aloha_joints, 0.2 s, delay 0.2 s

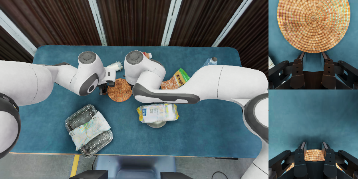R joints 147 -66 -115 -109 -73 121 109, 544 11 19, 0 1 -100, -100 -3 0, 36. L joints 24 33 -28 -126 29 153 16, 539 181 19, 0 -3 -100, -100 -3 0, 36. Camera 207 -3 843, 37 1 -93, 3 -100 -1
[0.422, 0.569, -0.490, -2.206, 0.513, 2.663, 0.286, 0.42, 2.563, -1.159, -2.012, -1.906, -1.276, 2.110, 1.911, 0.42]

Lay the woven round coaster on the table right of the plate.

[0.487, 0.468, -0.588, -2.234, 0.417, 2.590, 0.343, 0.42, 2.516, -1.148, -1.907, -1.921, -1.236, 2.036, 1.904, 0.42]
